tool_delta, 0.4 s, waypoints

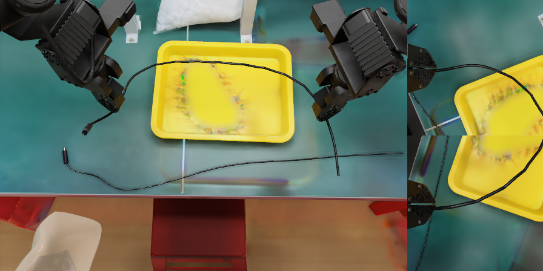R 236 705 314, -1 100 1, 96 0 29, 3. L -189 701 332, 3 100 0, 91 -3 -42, 3. Camera 855, -1 94 35, 100 1 0

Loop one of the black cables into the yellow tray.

R524457522499499561497 L534552519502500434497
